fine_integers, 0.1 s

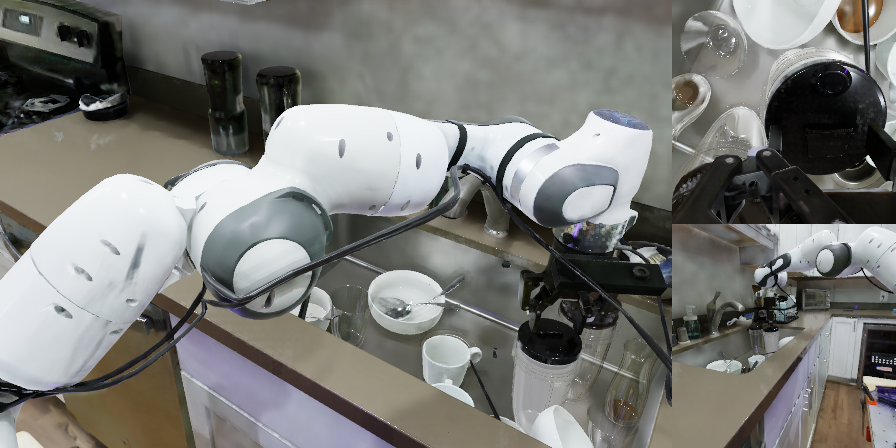R 675 -367 35, -1 2 -100, -54 84 3, 64. Camera -41 -471 623, 68 50 -53, 60 -80 0
67492,-36689,3468,8760,-30105,-385,6403

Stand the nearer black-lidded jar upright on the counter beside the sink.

67170,-36454,2563,8746,-30061,-435,6405
